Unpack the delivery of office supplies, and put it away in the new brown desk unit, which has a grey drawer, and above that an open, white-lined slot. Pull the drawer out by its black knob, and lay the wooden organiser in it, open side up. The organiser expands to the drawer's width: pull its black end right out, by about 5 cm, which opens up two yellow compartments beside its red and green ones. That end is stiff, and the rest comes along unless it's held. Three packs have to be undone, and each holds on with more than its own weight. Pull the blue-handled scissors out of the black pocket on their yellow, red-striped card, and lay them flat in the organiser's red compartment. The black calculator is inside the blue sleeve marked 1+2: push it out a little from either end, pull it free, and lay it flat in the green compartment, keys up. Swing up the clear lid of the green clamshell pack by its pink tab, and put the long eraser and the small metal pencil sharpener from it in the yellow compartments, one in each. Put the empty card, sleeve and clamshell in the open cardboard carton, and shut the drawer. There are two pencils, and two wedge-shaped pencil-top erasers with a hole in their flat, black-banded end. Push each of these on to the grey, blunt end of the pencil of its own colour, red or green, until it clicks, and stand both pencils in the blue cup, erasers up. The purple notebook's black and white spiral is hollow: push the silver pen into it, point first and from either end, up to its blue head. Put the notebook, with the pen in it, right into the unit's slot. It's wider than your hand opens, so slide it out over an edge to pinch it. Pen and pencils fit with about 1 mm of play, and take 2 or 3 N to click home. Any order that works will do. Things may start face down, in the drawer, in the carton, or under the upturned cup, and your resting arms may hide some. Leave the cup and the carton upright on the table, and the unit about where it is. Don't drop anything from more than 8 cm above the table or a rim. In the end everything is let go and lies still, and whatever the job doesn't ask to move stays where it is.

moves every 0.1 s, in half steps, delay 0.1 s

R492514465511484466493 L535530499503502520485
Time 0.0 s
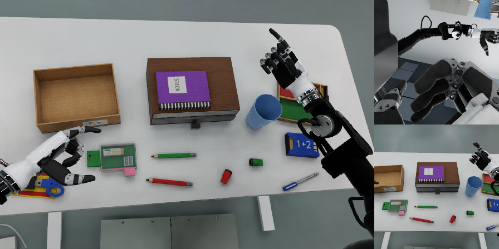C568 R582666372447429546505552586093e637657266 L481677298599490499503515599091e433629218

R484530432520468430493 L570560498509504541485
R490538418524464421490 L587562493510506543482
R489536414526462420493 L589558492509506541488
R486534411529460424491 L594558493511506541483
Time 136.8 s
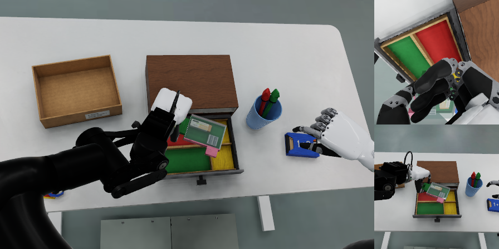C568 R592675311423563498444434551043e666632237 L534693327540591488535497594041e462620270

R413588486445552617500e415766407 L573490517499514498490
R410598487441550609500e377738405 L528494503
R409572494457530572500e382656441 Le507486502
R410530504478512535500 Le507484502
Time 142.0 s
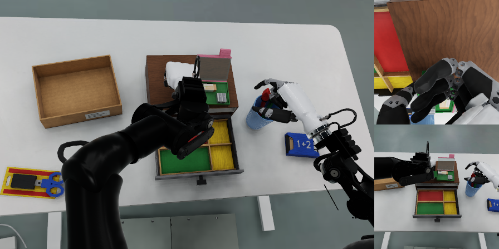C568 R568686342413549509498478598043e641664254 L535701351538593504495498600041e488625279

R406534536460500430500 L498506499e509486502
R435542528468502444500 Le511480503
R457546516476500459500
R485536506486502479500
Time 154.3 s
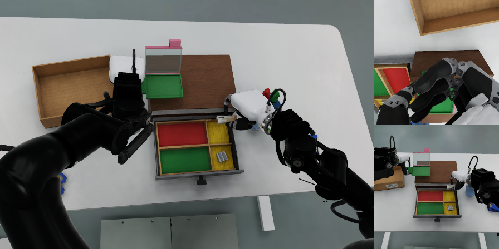C568 R558707328440579489483501599018e632664263 L493693351536593510490493599041e463612270

R499550488e505510488 L387486510506492500490
R503514497 L385492511506492500490
R501496504 L385500511506492500490
L384508509506492500490
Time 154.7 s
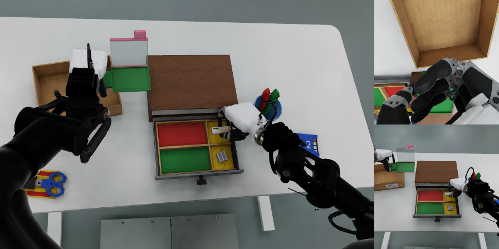C568 R559711327440579488483502599018e632667261 L474692352536592514486490599041e456612265

L392528507506490500490
Re491516488 L398542507506490500490
Re488518485 L436564501504492501490
R496502495 L467578501504494501490
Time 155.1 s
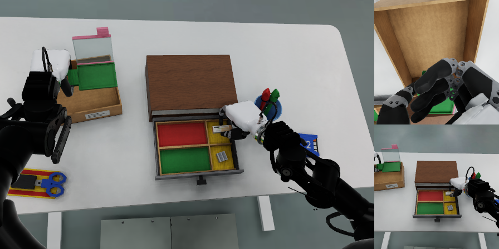C568 R559711327440579488483502599018e631668260 L454700354534592521480485597041e453618263

L498554499
L502520499
L504498505
L502494506
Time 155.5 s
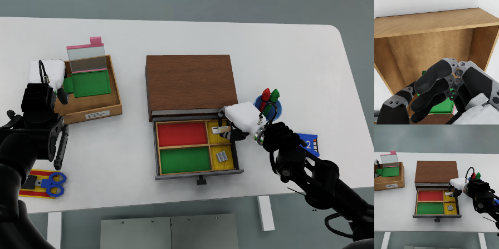C568 R559711327440579488483502599018e631669259 L453707353534592521480486597041e454624264

L501494504
L502494506
L501496504
hold
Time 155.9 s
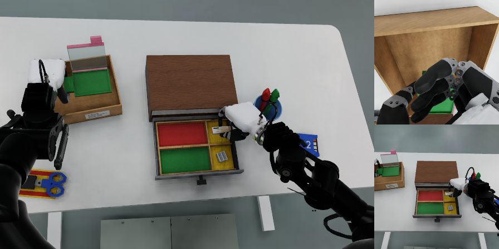C568 R559711327440579488483502599018e630669259 L453707353534591521480485597041e455625264

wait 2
R499512502 L499522498
R499524502 L498542499
R500526500 L498544494
R502522499 L503536495
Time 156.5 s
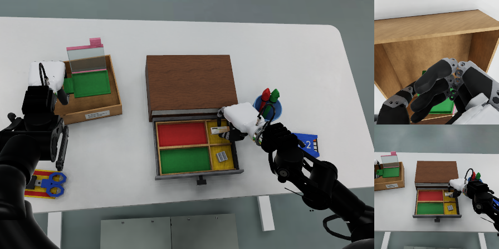C568 R558714328440579488483502598018e630670259 L453712353534591522480485597041e456629265

R502520499 L501532498
R502520499e491514488 L501530498
R502512499e490514486 L501520498
R499506498 L501516498
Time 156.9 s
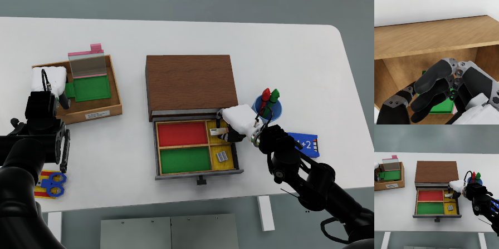C568 R558717328440579488483502598018e629671257 L453717353534591521480485597041e458633265

L502514499
L502514499
L502514499
L501514498
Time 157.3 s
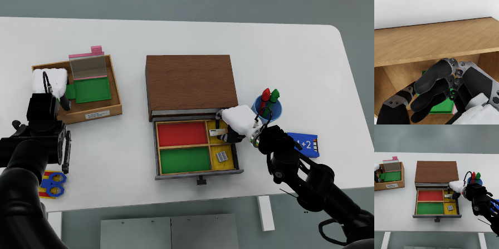C568 R558717328440579488483502598018e628672257 L453719353534591522480485597041e459635266

L501516498
Re494510491 L502510499
Re494510491 L502506499
R497502497
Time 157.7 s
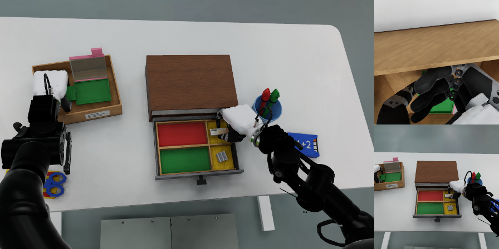C568 R558717328440579488483502599018e628672256 L453721353534591522480485597041e459637266

R499502498500500500520 L501502498500498500518
R502500501502500499520 L501502498500498500518
R502500501502500499510 L500500500500500500514
L496498501500500500505
